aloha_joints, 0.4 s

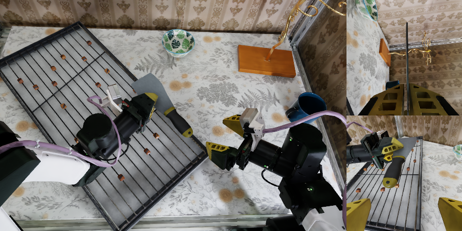R joints 4 41 18 0 -45 -8, 233 -163 185, 57 77 -28, 77 -62 -14, 79. L joints -46 104 32 73 -1 -84, 340 -5 169, 75 -66 1, -6 -6 100, 2. Camera -11 -5 727, 47 -8 -88, -3 -100 7
[-0.802, 1.818, 0.566, 1.269, -0.023, -1.460, 0.02, 0.072, 0.709, 0.311, 0.007, -0.792, -0.142, 0.85]

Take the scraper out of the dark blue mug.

[-0.855, 1.820, 0.611, 1.209, -0.220, -1.531, 0.00, 0.119, 0.577, 0.290, -0.012, -0.699, -0.187, 0.85]
